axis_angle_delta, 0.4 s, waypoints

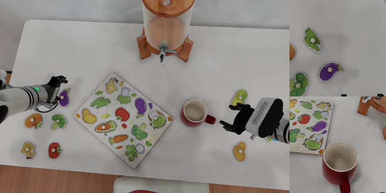R 304 -210 108, 37 44 -82, 84 -54 8, 52. L 384 326 150, 41 -3 -91, 81 -44 38, 55. Camera 156 18 836, 28 5 -96, 0 -100 -5

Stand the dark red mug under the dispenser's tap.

right position: -1.1 1.4 0.7; rotation: -0.08 0.53 0.85 11.3; gripper: 4.8
left position: -5.1 0.1 2.6; rotation: -0.06 0.82 0.56 29.4; gripper: 5.0
